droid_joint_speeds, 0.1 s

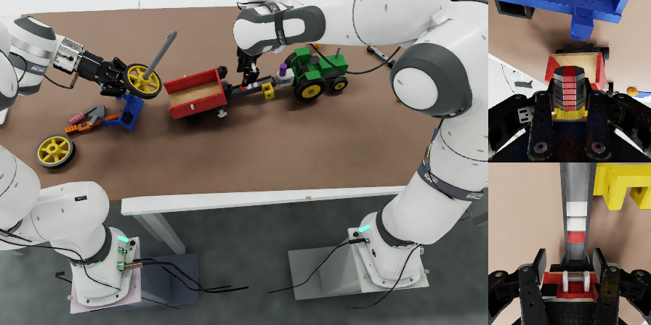R joints 40 12 -4 -115 16 133 106, 469 -20 96, -3 21 -98, -98 -19 -1, 57. L joints 6 0 -2 -136 -52 102 -48, 424 300 118, -16 -82 -55, 99 -12 -11, 33. Camera -235 17 914, 44 -3 -90, -6 -100 0

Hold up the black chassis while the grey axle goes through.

[-0.02, 0.01, 0.02, 0.00, 0.00, 0.01, 0.00, 0.34, 0.00, 0.00, 0.00, 0.00, 0.00, 0.00, 0.00, 1.00]
